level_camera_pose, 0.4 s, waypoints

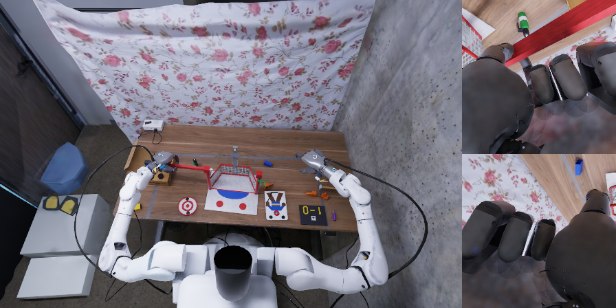R 349 1104 693, -11 91 41, 26 42 -87, 64, tips -47 -125 238, -48 -203 238, -13 -139 139, 5 -144 129, 24 -149 124. L -314 1189 735, 27 95 14, -6 -13 99, 9, tips -50 158 220, -51 176 222, -25 148 130, -6 152 122, 13 163 111. Camera 1426, -1 82 57, 100 1 0
R587776423489591541526542413064t500500500i500500500m500500500r500500500l500500500 L422797434527595514494487599009t500500500i500500500m500500500r500500500l500500500

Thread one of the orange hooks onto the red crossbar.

R587776423488591541526542413064t500501500i500499500 L437797431527595515494486599000i500499500
